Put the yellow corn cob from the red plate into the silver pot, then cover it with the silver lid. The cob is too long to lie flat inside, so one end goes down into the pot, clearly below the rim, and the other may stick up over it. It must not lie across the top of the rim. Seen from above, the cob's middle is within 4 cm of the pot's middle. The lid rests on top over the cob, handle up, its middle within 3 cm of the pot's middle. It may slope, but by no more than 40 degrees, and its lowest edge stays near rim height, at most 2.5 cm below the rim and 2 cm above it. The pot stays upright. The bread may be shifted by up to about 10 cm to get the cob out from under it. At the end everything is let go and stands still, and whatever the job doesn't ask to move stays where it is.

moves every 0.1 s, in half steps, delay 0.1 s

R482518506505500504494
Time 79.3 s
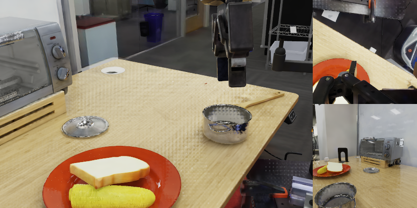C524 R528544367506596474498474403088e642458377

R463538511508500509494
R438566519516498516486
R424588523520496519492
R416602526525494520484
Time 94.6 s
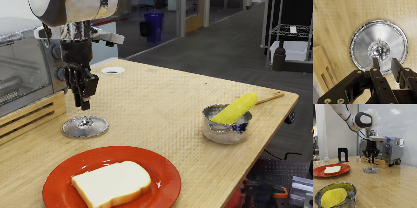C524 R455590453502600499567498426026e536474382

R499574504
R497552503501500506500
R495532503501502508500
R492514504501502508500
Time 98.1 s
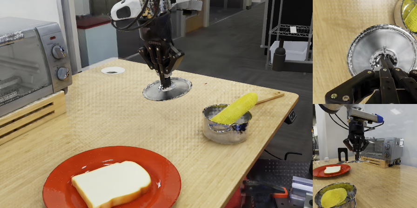C524 R510572446519598508569492428003e588448390

R639458483503508500497e697522523
R621460491506508499497e665528504
R581468502506510499497
R551476511507510498497
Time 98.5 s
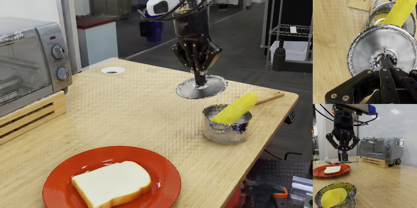C524 R530568441520598506570490429003e614449395

R530484517507510498497
R522488523508510496497
R521488528509510495497
R521488531508510494497
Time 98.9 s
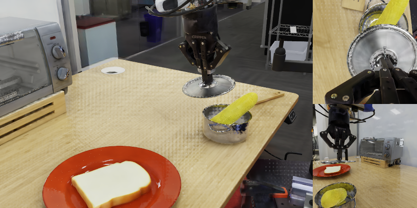C524 R531567440519598506570491429003e620451394

R518488525507508495497
R510488519504506498497
R504490514
R499494507
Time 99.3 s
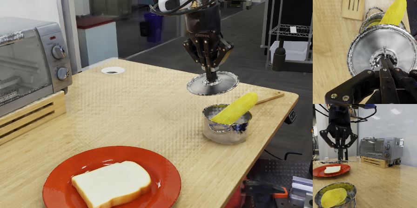C524 R534566442521597508567492426003e620451394

R499498504
hold
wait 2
R522510505503498487497
R546518510508498475497
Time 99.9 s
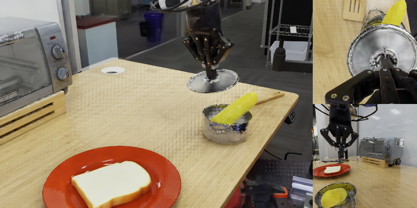C524 R535566443522597509567492426003e620451394

R559532513514498465497
R559544513516500459497
R546560507513500469497
R533570504509500479497
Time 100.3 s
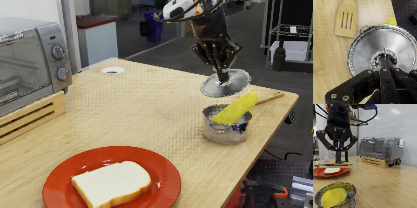C524 R543569445535593513565486425003e616449394

R517576501506498489497
R504580498
R500562497
R497542497
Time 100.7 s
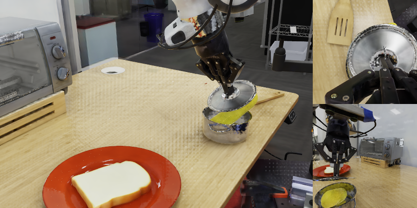C524 R546577446541590516564484425003e607448392

R494524498
R491516495
R491514495
R491514495
